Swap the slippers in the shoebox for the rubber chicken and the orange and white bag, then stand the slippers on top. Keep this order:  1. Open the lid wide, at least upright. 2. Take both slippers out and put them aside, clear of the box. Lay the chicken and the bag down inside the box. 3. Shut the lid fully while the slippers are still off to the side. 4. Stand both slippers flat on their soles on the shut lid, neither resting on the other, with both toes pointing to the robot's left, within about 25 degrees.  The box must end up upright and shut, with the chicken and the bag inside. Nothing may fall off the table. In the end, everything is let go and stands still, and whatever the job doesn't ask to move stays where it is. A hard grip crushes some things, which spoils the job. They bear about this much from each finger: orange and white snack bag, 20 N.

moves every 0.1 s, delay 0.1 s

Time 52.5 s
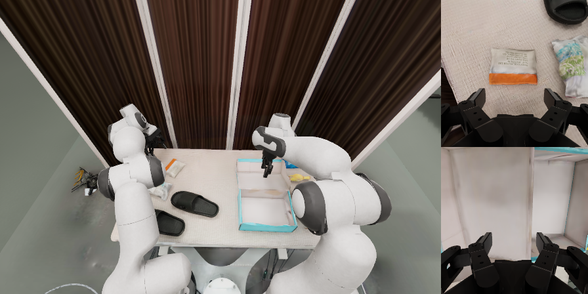C550 R567720395492597475496475403064e575609301 L417738437541588477453500412085e428650342

R533502507507496498500
R532502507507497498500
R533501507506497499500
R533502508506497498500
R533503507507497498500
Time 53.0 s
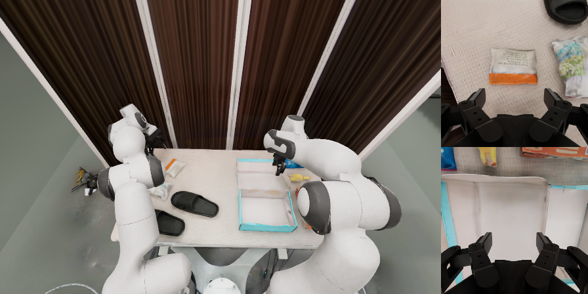C550 R584721400496599487501487401064e578608299 L417738437541588477453500412085e428650342

R532504507507496498500
R532504506507496498500
R533504507506497498500
R532505508505498498500
R532507508502498499500
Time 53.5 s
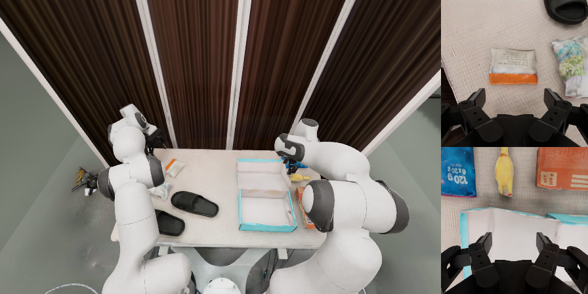C550 R601723404499600498505498400064e581609299 L417738437541588477453500412085e428650342

R532508509
R531509509
R529510508
R516507504
R514508504
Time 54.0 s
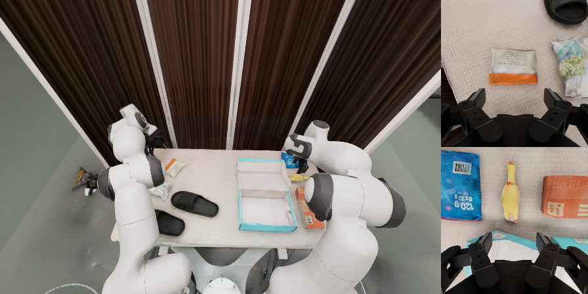C550 R616728408500600499506499400064e586613305 L417738437541588477453500412085e428650342

R513509504
R517511505
R512508504
R507504503
R506503502
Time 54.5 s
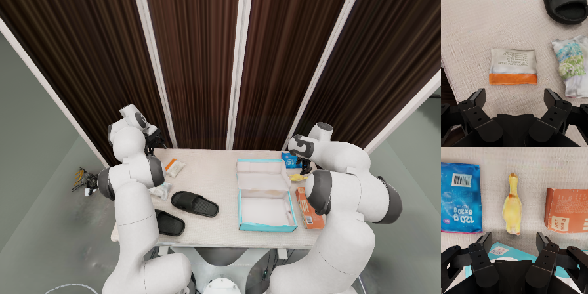C550 R622732410500600499506499400064e588616309 L417738437541588477453500412085e428650342

R508506502
R507506502
R505504502
R506503502
R507504502
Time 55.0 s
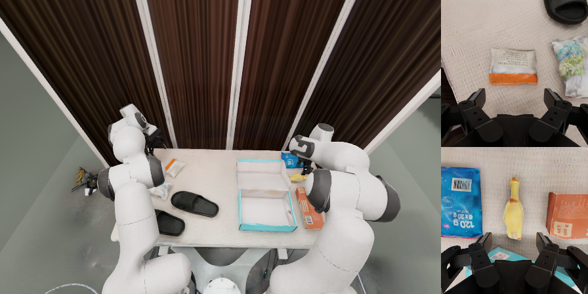C550 R625735410500600499506499400064e589617311 L417738437541588477453500412085e428650342

R505503501
R502501500
hold
hold
hold
R500511500
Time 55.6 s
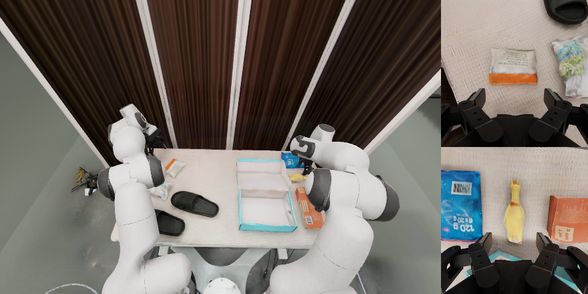C550 R627736411500600499507499400064e590619312 L417738437541588477453500412085e428650342

R500523500
R500533501
R501532501
R501527501
R500526501
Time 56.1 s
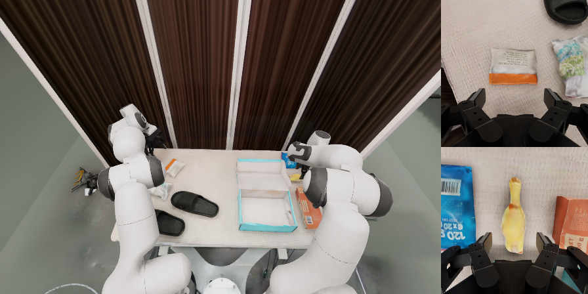C550 R627748411500600499507499400064e591623317 L417738437541588477453500412085e428650342

R500527501
R500527501
R501522501
R501518501
R500509502
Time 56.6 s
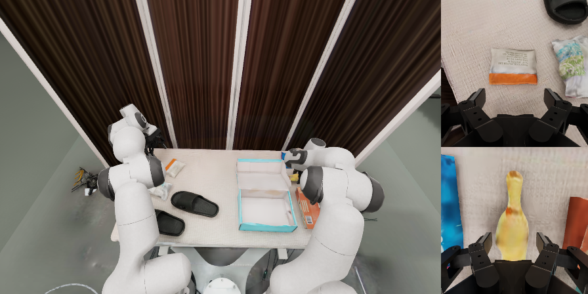C550 R627760410500600499507499400064e593628321 L417738437541588477453500412085e428650342

R500503502
R500499502501500500460
R500500500500500500460
R500500500500500500460
R499500499500500501460
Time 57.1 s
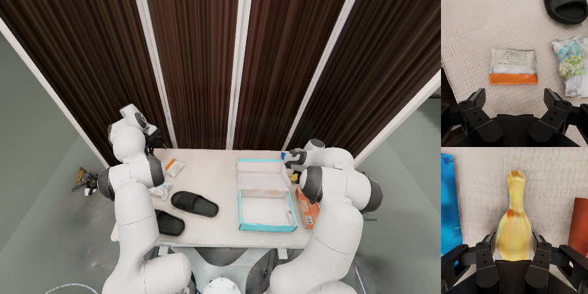C550 R627762411500600500507500400046e593629322 L417738437541588477453500412085e428650342

R500500500500500500460
R500500500500500500464
R500500500500500500464
R500500500500500500463
R500491500
R500482499
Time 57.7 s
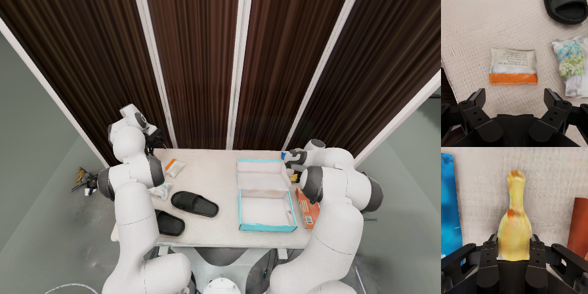C550 R627762411500600500507500400037e593629322 L417738437541588477453500412085e428650342

R500469499
R500464498
R500467499
R500473499
R500487499
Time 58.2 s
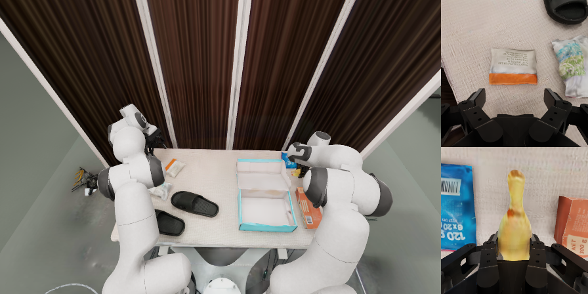C550 R627747411500600500507500400037e592623316 L417738437541588477453500412085e428650342

R501496499
R501502499
hold
hold
hold
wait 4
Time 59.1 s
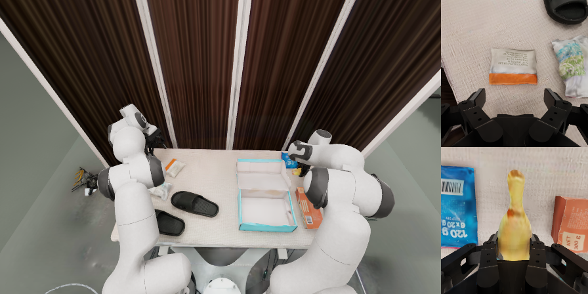C550 R627744411500600500507500400037e591621315 L417738437541588477453500412085e428650342

R499485499 L501501500500500500487
R498470498 L501502500500500500487
R497462496 L501503500500500500491
R495464492 L500503501
R494470490 L500503501
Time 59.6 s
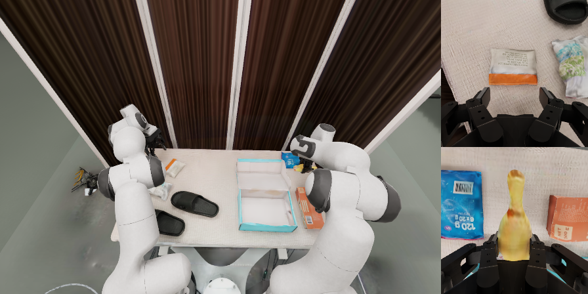C550 R626733410500600500507500400037e590617310 L417739437541588477453499412072e428650342

R493467489 L501503501
R495476492 L501502501
R494480489499494500490 L501502500
R491480485499488500490 L501503500
R491481488500491501490 L501503500
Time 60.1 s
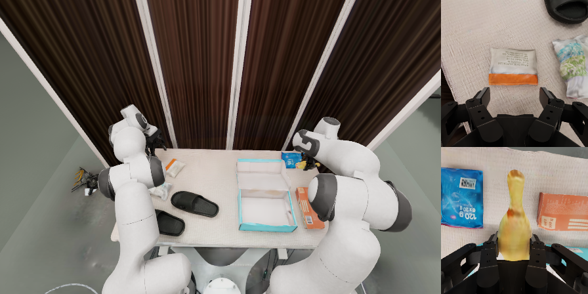C550 R624721406500600499513499401037e587611302 L417740437541588477453499412072e428650342

R490480485500491501490 L501502500
R488486483500487500490 L501502500
R483483476500485500490 L501504500
R481479473501485500490 L502504500
R481489471500485501490 L502503501
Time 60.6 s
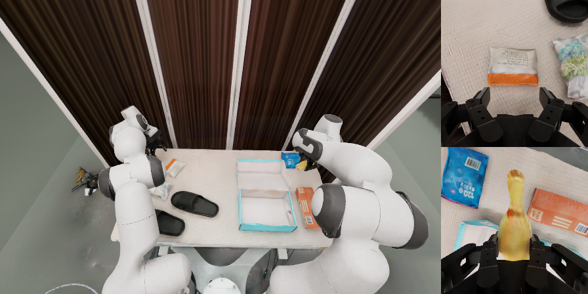C550 R617710398500600500535500406037e584605291 L417741436541588477453499412072e428650343

R481495472500485500490 L502503501
R479498472500485500490 L501503500
R479498472500485500490 L501504500
R480502471500485500490 L501504500
R481505472501485500490 L502504501
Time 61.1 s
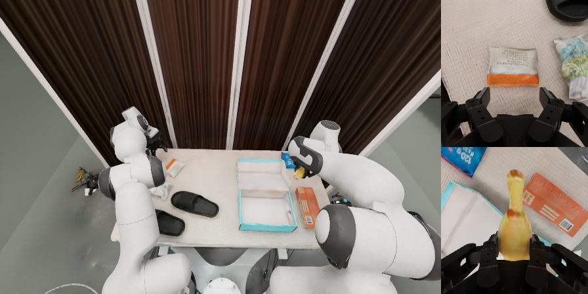C550 R607708384500600499559499419037e579601277 L418743436541588477453499412072e428650343

R481508472501485500490 L502504501
R481508472501485501490 L502504501
R481511474500485501490 L501504501
R481512474500486500490 L501504500
R481515475500486500490 L502504500
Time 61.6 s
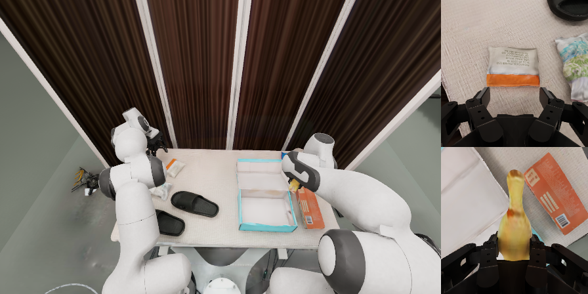C550 R597712370500600499579500439037e576599265 L418744436541588477453499412072e428650343

R482516475501485500490 L502504501
R484518476501485500490 L502504501
R484519477501485500490 L501504501
R485521479500485500490 L501504501
R486523480500485501490 L501504501
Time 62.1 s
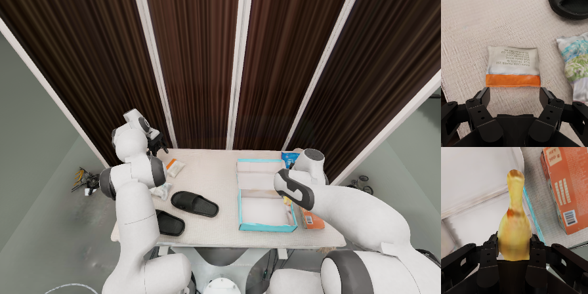C550 R589722358500600499593499462037e575599258 L419746436541588477453499412072e428650343

R488526482500485501490 L502504501
R490527484501485501490 L502505500
R492530488501486500490 L502504501
R494532491501486500490 L501504501501501500500
R496534495500491500490 L501504501
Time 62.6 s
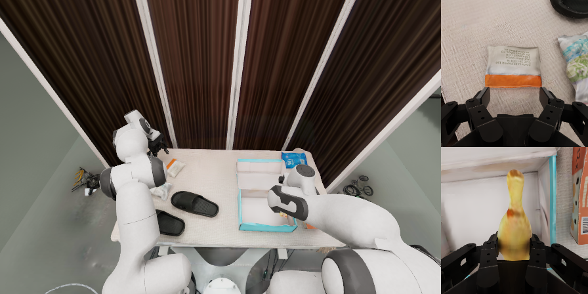C550 R583735350500600500599500489037e575599260 L419747436541588477453499412072e429651343

R498533497500496500490 L501504500
R499533500 L501504500
R500534500 L501504501
R500529500 L501504501
R500524500 L502505501
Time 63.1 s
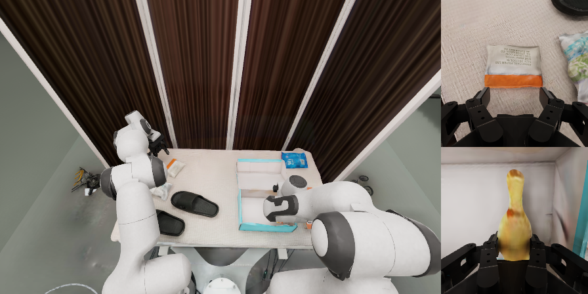C550 R582752349500600500600500495037e576601278 L420749436541588477452500412072e429651343

R500518501 L501504500
R500518500 L501504500
R500511500 L501504500
R500504500 L501503501
R500498501500500501521 L502503501
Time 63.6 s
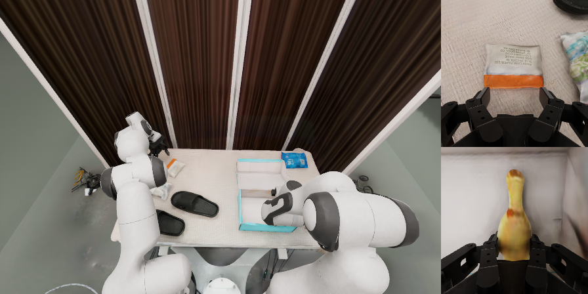C550 R582761349500600500600500495037e577604290 L420750435541588477452500412072e429651343

R499498500500500501521 L502503501
R499499499500500500521 L501504500
R500499498500499500514 L501504500
R500500498500500500505 L501504500
L501503501
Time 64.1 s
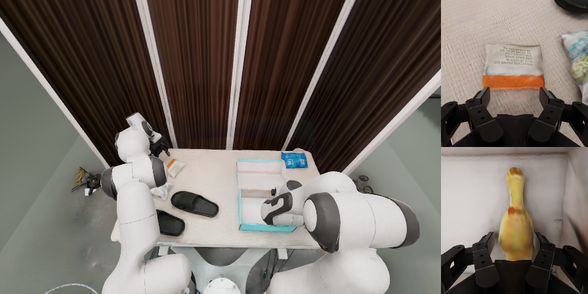C550 R582761349500600500600500495057e577603288 L420752435541588477452500412072e429651343

R500485500 L502504501
R500471500 L502504501
R500460499499500500489 L502504501
R500462498499500500489 L501503501
R501477498499500500492 L501502501
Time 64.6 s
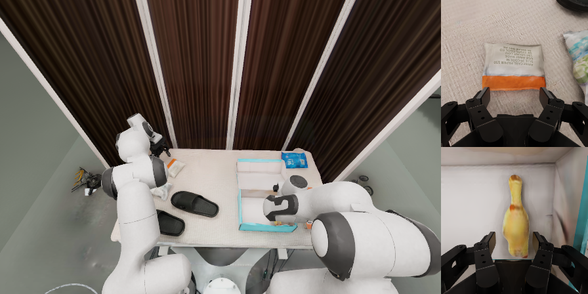C550 R582749350500600500600500495050e576600275 L421753435541588477452500412072e429652344

R501477499 L501502500
R501472499 L501503500
R501466500 L501503500
R501466499
R501474499 L501501501
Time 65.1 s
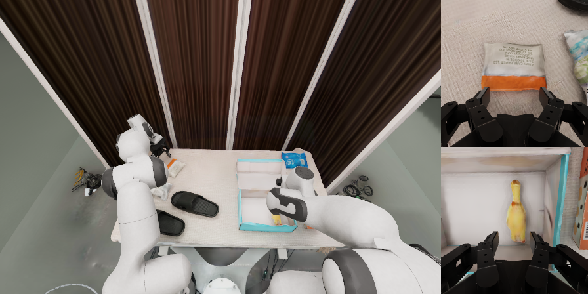C550 R582734349499600500600501495046e575599258 L421754435541588477452500412072e429652344

R501477500 L501502501
R501480499
R501489499
R501492499 L500500500
R501492500 L500501500
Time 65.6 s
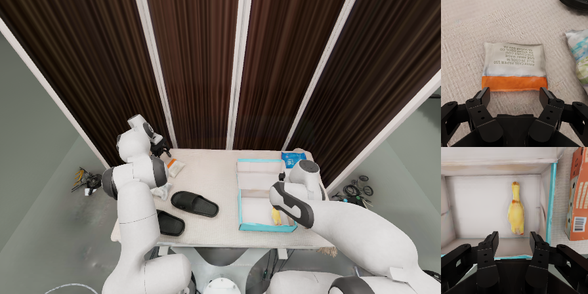C550 R582724349499600500600501495046e575600248 L422755435541588478452500412072e429652344

R501489500
R501490500
R500494499
R500494500 L500501500
R501492500
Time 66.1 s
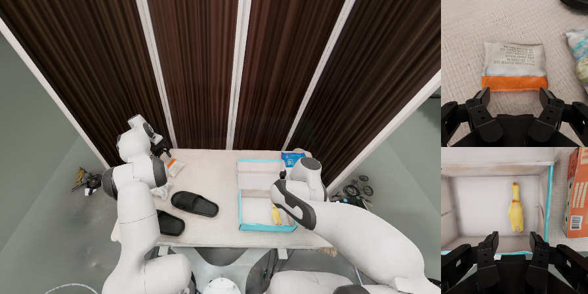C550 R582720349499600500600501495046e575600245 L422755435541588478452500412072e429652344

R501493500
R500498499
hold
hold
hold
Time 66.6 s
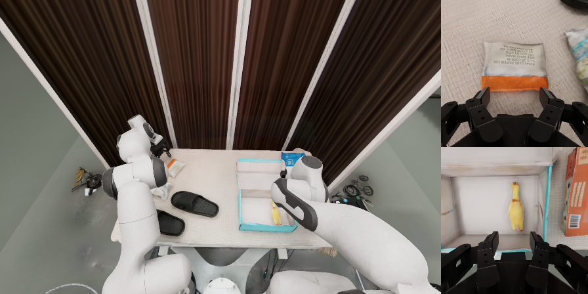C550 R582718349499600499600501495046e575601244 L422755435541588478452500412072e429652344

hold
R499500503e500500501
R494498509501500502500e501499506
R486496519502500504500e502497513
R477495528503500507500e503496522
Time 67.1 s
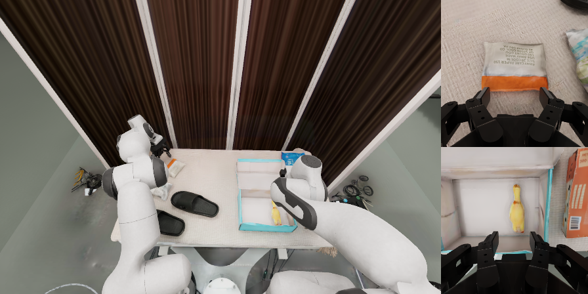C550 R581717351498600501600502495046e575601246 L422755435541588478452500412072e429652344

R470495536504500509500e502496529
R464494543504500511500e501496535
R458493549504501512500e500497540
R452493553505501514500e498499545
R446494557506501515500e495502547
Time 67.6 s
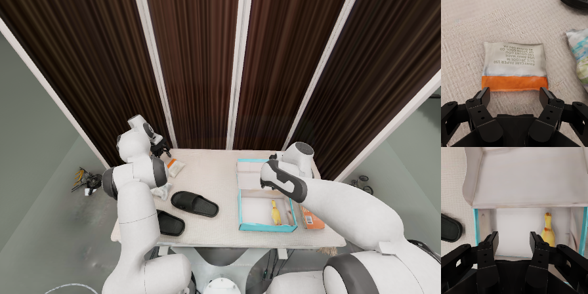C550 R562714372481598508598520495046e575599261 L422755435541588478452500412072e429652344

R441496558506502515500e492505550
R435499560505503515500e488509553
R431502558505503515500e483513553
R430505556505504516500e480517552
R428509552505505515500e475521550
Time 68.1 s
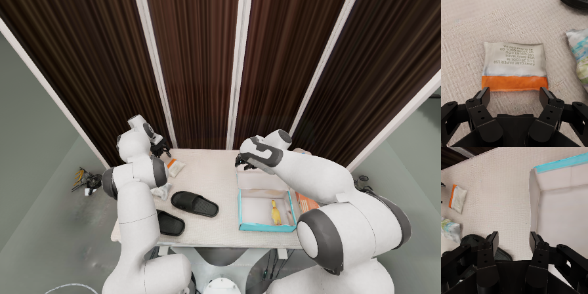C550 R529713401457588519589545493046e569603286 L422755435541588478452500412072e429652344

R427514548504505514500e471525547
R428518542503506514500e469529544
R429521536503507513500e467532539
R431526528502507512500e466534533
R433530521501507511500e465536529
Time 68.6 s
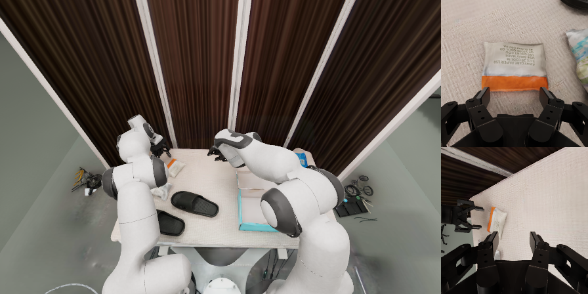C550 R491721421439574529574566486046e554617307 L422755435541588478452500412072e429652344

R438532516500507510500e466537524
R444532511500507508500e468537519
R448532504499507507500e470535514
R454532500499507506500e473533510
R462530497499506505500e476530507
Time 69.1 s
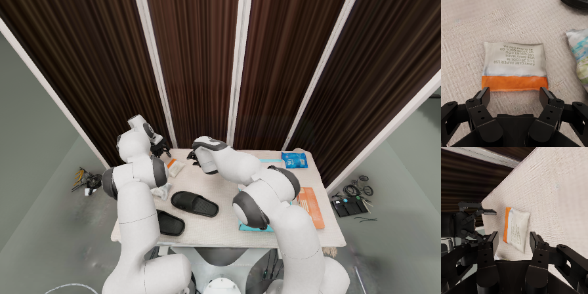C550 R461739424433565535561576476046e538634317 L422755435541588478452500412072e429652344

R469526497499505505500e481526505
R475520496499503504500e485521503
R483515498500502502500e489516502
R492509500e494509501
R498502501e498504500
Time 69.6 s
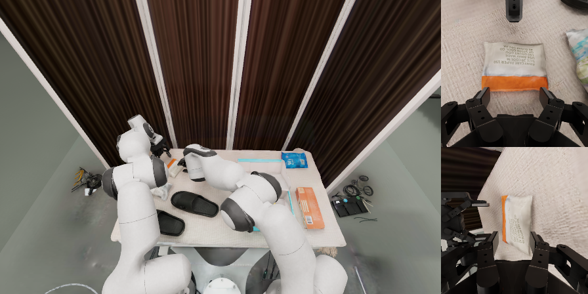C550 R447750421431562537555578470046e529645319 L422755435541588478452500412072e429652344

R500500502
R501499502
hold
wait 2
R500503501 L502502499
R498506501 L504505498
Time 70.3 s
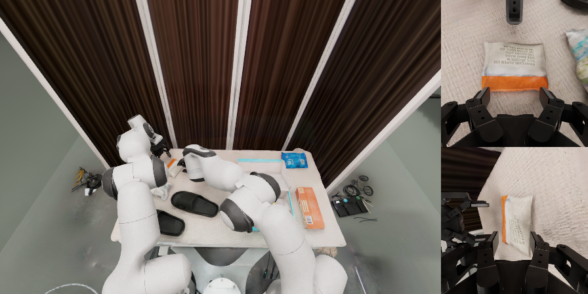C550 R447750421431562538554579471046e528646319 L422755435541588478452500412072e429652344

R498507502 L504505497
R497506502 L504504497
R497505502 L504503498
R498505501 L504503498
R498507501 L504504498
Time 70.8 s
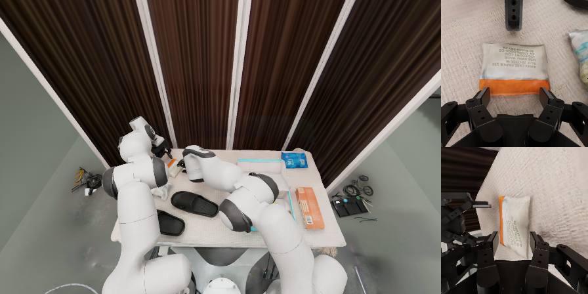C550 R446753422431562538554579471046e528649320 L423758434541588477452500412072e430652344

R498506502 L504504498
R497505502 L503503498
R497506502 L504503498
R497507501 L504504498
R498506501 L503504498
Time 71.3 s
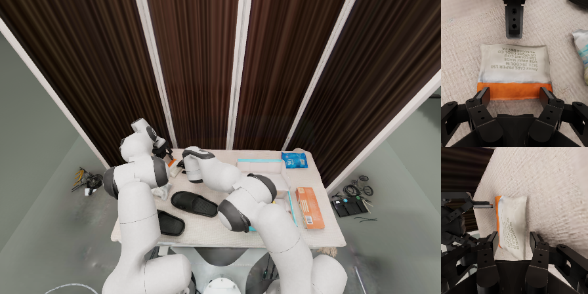C550 R445756422431562538554579471046e527651321 L425760433541588477452500412072e430652344

R499503501 L502504498
L501503499
L501504499
R500500500 L500500500
L500500500
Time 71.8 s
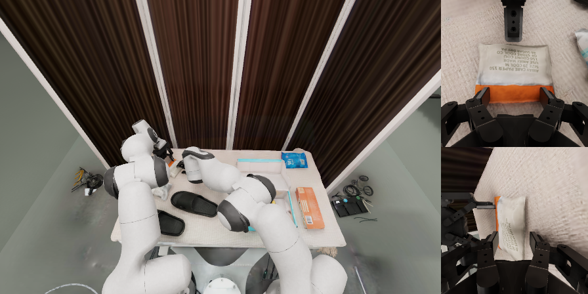C550 R445757423431562538554579471046e527652321 L426762433541588478452500412072e431652344

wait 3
L500501500
hold
L500502500
L500503500
L500503500
L500503500
L500504500
L500504500
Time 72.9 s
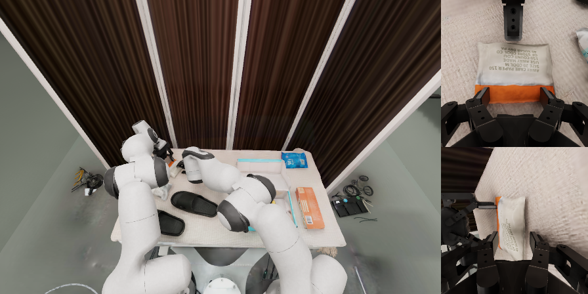C550 R445757423431562538554579471046e527652321 L426763432541588477452500412072e431652344

L500504501
L500504501
L500504501
L500503500
L500502500
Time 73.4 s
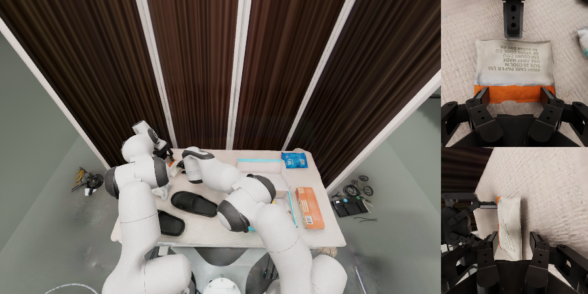C550 R445757423431562538554579471046e526653321 L426764432541588477452500412072e431653344

L500502500
L500502500
L500500500
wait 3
R494501503
R488502507
R482501510
R481500511
R483496511
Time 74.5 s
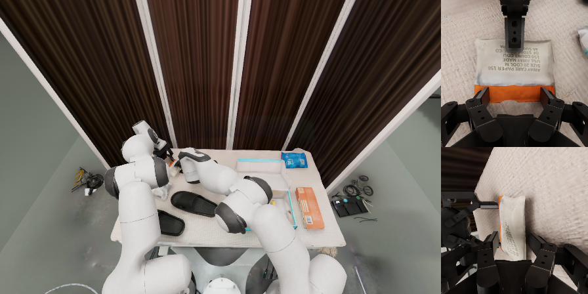C550 R440758425431562538555578471046e525656321 L426764433541589478452500412072e431653344

R500500500 L500500500
R500500500
R505501496
R502500499
hold
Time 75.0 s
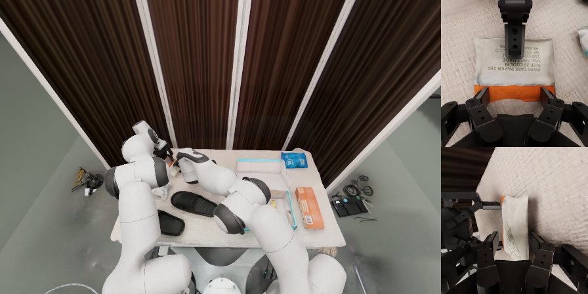C550 R439757425431562538554579471046e524658321 L426764433541588478452500412072e431653344

hold
R497497503499500500469
R493495506499500500469
R489492508499500500473
R487491508500500501483 L499499501
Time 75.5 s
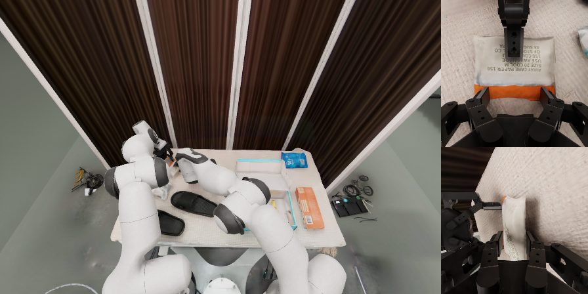C550 R438757426432563537555578470028e524659321 L426764433541588478452500412072e431653344

R487490507501500501493 L499499500
R488492506 L500499500
R487494506 L501500500
R486493507 L501500499
R485496507 L503500498
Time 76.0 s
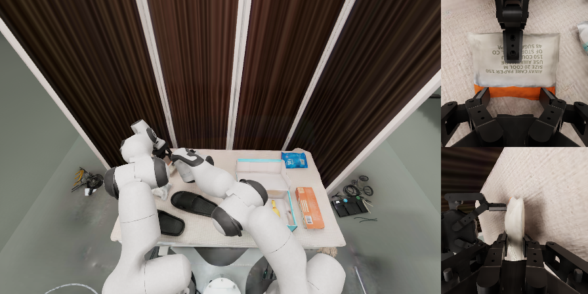C550 R434755428432563537555578470017e522662320 L423763434540589479452501412072e430653344

R485498507 L506500496
R488498506500500501530 L508500495
R491497503500500501530 L509501495
R495497502500500501495 L507501496
R497495502501500501486
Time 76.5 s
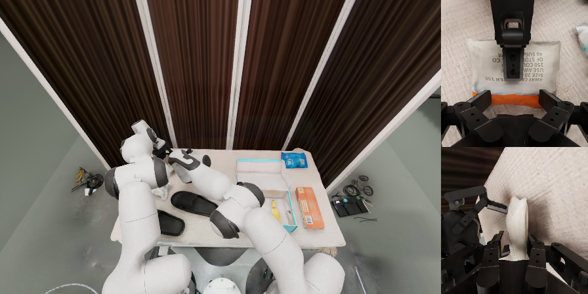C550 R431755430432563537555578470033e520666320 L424763433541588477452500412072e430654345

R498495502500500501479
R497495502500500501489
R497495502
R497496501 L502501499
R498496501 L497488501
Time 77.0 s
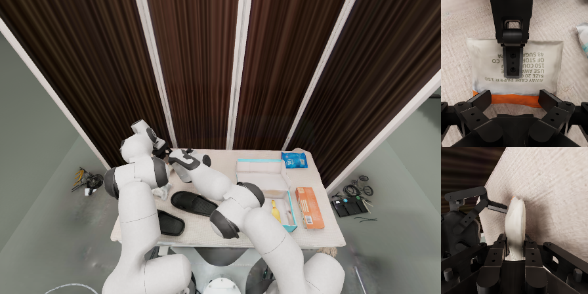C550 R431755430432563537555578469016e520666320 L424763434541589478452500412072e430654345

R498497501 L493475504
R500492500 L490463505
R504489497 L490461505
R506489497 L493472503
R506488496 L495473502
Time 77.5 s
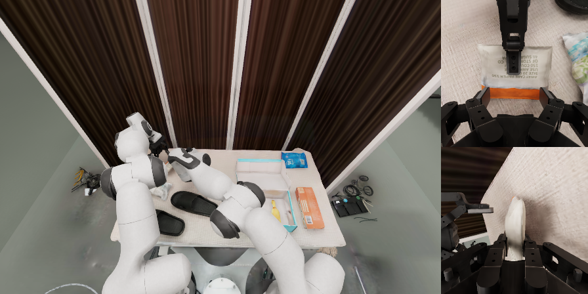C550 R431751430431562537554578470016e521664320 L421750436541588478452500412072e429651343

R506489496 L494468502
R507487496 L493461503
R509475495 L493462503
R513467493 L494467502
R511472493 L496481501
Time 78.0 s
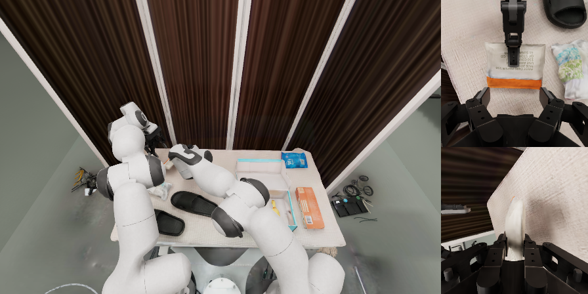C550 R433742429431562538554578470016e522655318 L418734437541588478452500412072e428648341

R507486494 L498491500
R504500496
R503499498
R503492499 L499498501
R504492498
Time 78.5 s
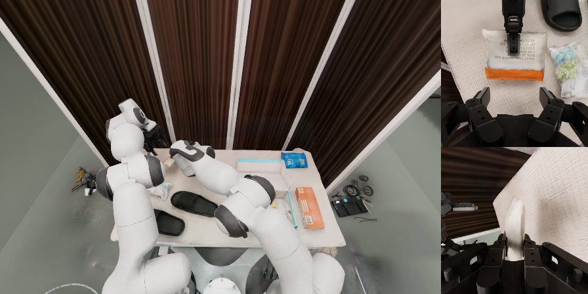C550 R436735428431562537554578470016e524647316 L417730437541588478452500412072e428647341

R504496497
R503499498
R502501498
R501501499
hold
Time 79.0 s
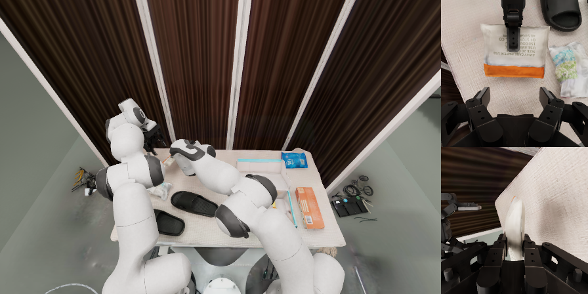C550 R437733427431562537554578470016e525645315 L417730437541588478452500412072e428647341

hold
hold
hold
hold
hold
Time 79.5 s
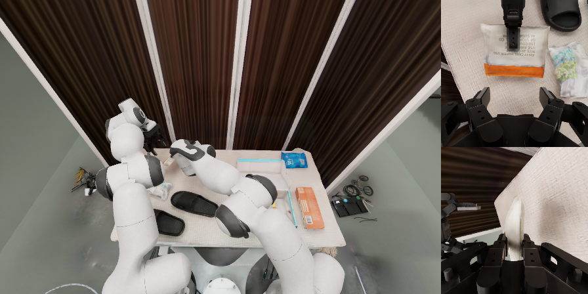C550 R437733427431562537555578470015e525645315 L417730437541588478452500412072e428647341

hold
hold
hold
hold
R511493493500499500500 L502494499498493500513
R521487486500498499500 L504489499495487501513
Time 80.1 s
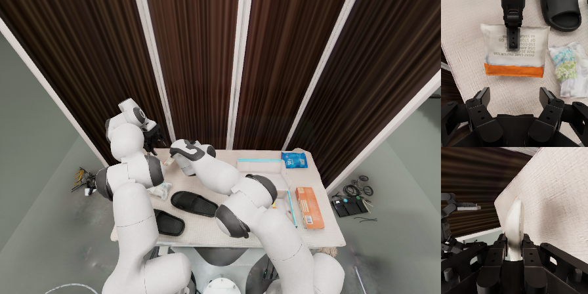C550 R437733427431562537555578470015e525645315 L417730437541588478452500412072e428647341

R528482482500497499500 L506484498494484501509
R527484482500496500500 L506485498493484501500
R526491482500496500500 L508487498493483500500
R527492481500497500500 L507488498494483500500
R527491481500497500500 L508488497494483501500
